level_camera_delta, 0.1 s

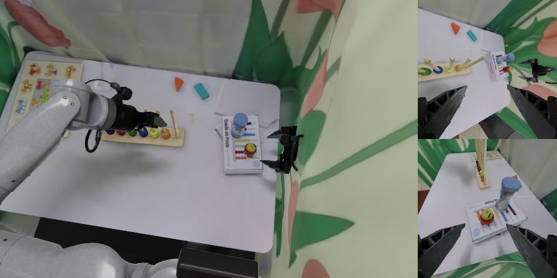R 175 945 283, -67 71 24, 34 1 94, 77. L -150 825 310, 56 82 13, 82 -54 -20, 76. Camera 1092, 0 95 32, 100 0 0

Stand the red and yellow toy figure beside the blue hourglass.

R504496500500501500501 L500500500500500500501
